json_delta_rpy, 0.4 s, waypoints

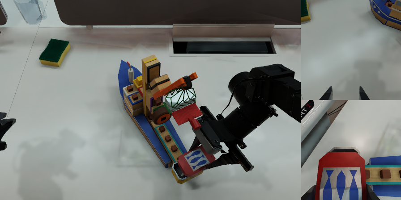R 258 -117 119, -34 61 -71, 87 49 1, 53. L 306 322 188, 67 -37 -64, -49 -87 0, 28. Camera -3 -8 719, 57 2 -82, 3 -100 0

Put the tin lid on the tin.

{"right": {"position": {"x": -5.5, "y": 14.2, "z": 1.9}, "rotation": {"roll": 0.3, "pitch": -0.7, "yaw": -0.2}, "grip": 0.14}, "left": {"position": {"x": 0.1, "y": 0.1, "z": 0.1}, "rotation": {"roll": 0.5, "pitch": -0.5, "yaw": -0.5}}}
